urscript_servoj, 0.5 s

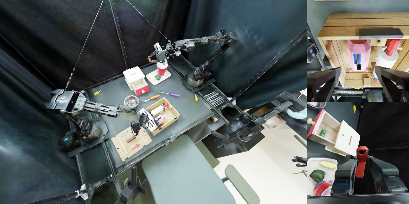R joints -28 -26 36 -10 22 -54, 203 -122 269, 46 71 -54, 60 20 77, 22. L joints -31 5 22 28 39 126, -176 54 112, 4 -50 -86, 100 7 0, 61. Camera -434 216 837, 45 -26 -85, -50 -87 0
servoj([-0.4970, -0.4468, 0.6262, -0.1825, 0.3867, -0.9364]) # right
rq_move(165) # right
servoj([-0.5465, 0.0906, 0.3862, 0.4827, 0.6877, 2.2016]) # left
rq_move(5) # left

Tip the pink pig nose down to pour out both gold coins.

servoj([-0.4364, -0.4745, 0.8897, -0.2652, -0.0802, -1.1590]) # right
rq_move(254) # right
servoj([-0.5534, 0.1433, 0.4284, 0.5537, 0.6180, 2.0978]) # left
rq_move(0) # left
